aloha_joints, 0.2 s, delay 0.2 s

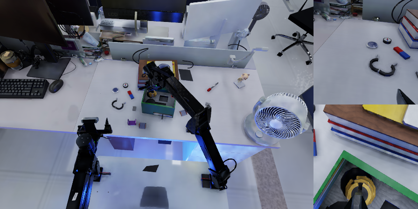R joints 39 139 144 -66 9 15, 457 47 143, 44 17 -88, 39 -92 1, 6. L joints 4 1 0 -9 0 -2, 243 315 117, 97 6 -23, 8 -100 4, 88. Camera -137 9 932, 52 1 -85, 5 -100 2
[0.076, 0.023, -0.001, -0.160, -0.008, -0.032, 1.00, 0.688, 2.424, 2.516, -1.156, 0.161, 0.258, 0.07]

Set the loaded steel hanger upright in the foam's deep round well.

[0.076, 0.023, -0.001, -0.160, -0.008, -0.032, 1.00, 0.692, 2.417, 2.514, -1.123, 0.156, 0.255, 0.00]
